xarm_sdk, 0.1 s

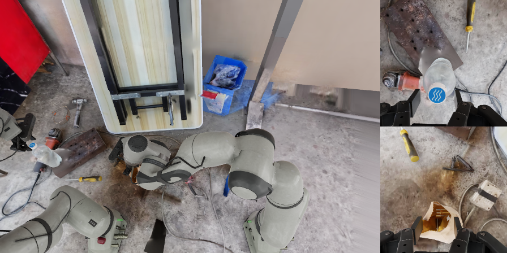R 247 266 180, 13 32 -94, 93 -37 0, 50. L 310 731 285, -1 0 -100, -100 -9 1, 55. Camera -159 -46 1240, 51 2 -86, 1 -100 -1
right.set_servo_cartesian([247.3, 266.4, 179.7, 179.7, -20.1, 68.4])
right.set_gripper_position(485)
left.set_servo_cartesian([310.4, 731.0, 285.1, 179.6, -0.2, -84.7])
left.set_gripper_position(528)

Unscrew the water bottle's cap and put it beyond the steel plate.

right.set_servo_cartesian([247.3, 266.7, 179.6, 179.7, -20.1, 68.4])
right.set_gripper_position(483)
left.set_servo_cartesian([311.4, 731.1, 275.9, 179.7, -0.2, -84.6])
left.set_gripper_position(529)
